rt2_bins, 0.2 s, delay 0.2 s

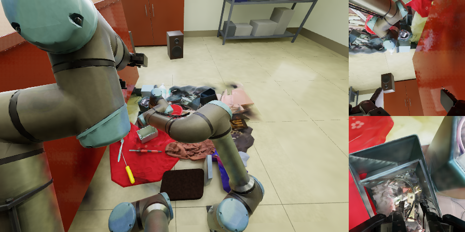R 692 193 52, 19 27 -94, 91 -40 7, 26. L 348 152 689, 82 11 -56, -3 99 15, 88. Camera -80 -2 889, 68 0 -73, -2 -100 -2

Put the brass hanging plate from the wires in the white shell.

0 128 128 127 128 128 128 182 128 128 128 128 128 128 0
